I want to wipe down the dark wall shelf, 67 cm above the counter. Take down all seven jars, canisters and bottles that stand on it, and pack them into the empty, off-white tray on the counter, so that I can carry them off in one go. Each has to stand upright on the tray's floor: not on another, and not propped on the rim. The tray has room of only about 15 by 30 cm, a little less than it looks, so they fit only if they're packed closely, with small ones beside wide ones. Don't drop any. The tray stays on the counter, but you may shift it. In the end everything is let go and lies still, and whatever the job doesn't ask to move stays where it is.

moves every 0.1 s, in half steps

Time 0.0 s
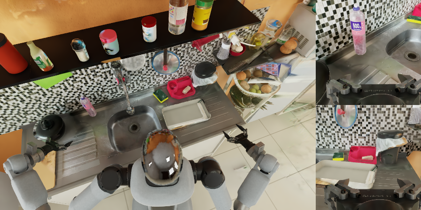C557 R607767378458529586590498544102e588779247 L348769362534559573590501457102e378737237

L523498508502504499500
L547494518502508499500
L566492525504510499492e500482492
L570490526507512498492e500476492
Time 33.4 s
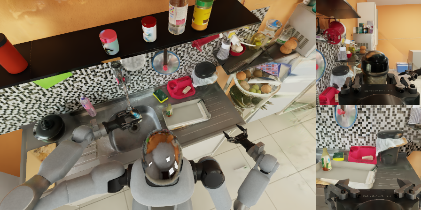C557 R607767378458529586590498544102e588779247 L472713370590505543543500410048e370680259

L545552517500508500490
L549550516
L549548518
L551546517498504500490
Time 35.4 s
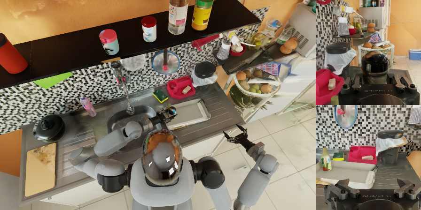C557 R607767378458529586590498544102e588779247 L523755399584517551552500415048e380765323

L553532536500496502490
L549534541497494503490
L552530538497496503490e549514551
L552530540500496502490e545506552
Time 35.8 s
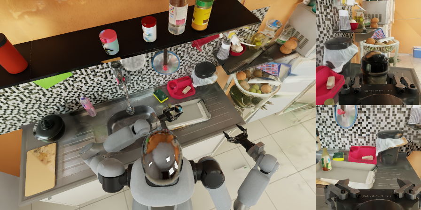C557 R607767378458529586590498544102e588779247 L533762407582520554555500416048e390771332

L552532540500496502490
L552534540499496504490
L551532542
L551532542500496502490
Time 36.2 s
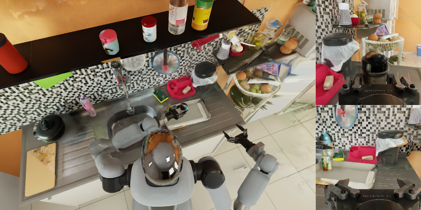C557 R607767378458529586590498544102e588779247 L544769415580522556557500418048e401773340

L549534543
L549532543500496502490e546496538
L549532545e546492538
L551530542
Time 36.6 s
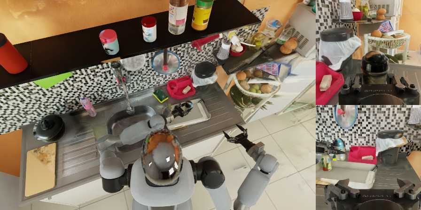C557 R607767378458529586590498544102e588779247 L553775424579523557559500419048e410774346

L549534543500498502490
L528520528
L527514523
L531514526
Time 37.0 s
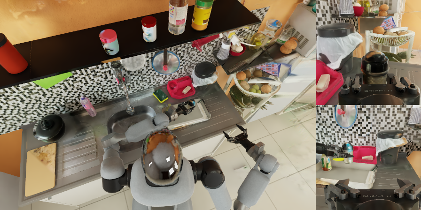C557 R607767378458529586590498544102e588779247 L560780430578524558560500420048e417774349

L535518523
L519510515
L516506512e512486517
L520504511e514484520
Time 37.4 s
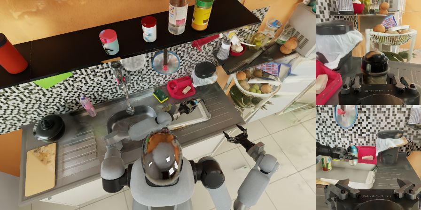C557 R607767378458529586590498544102e588779247 L563783434578524558560500420048e421773352

L520504511
L516504508500498500490
L515502506
L516500502
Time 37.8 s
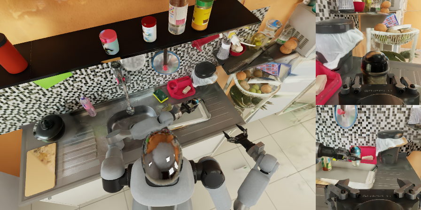C557 R607767378458529586590498544102e588779247 L566785436577524559561500421048e424772354

L514502503e507490512
L513500505e507486514
L513498505
L510498500
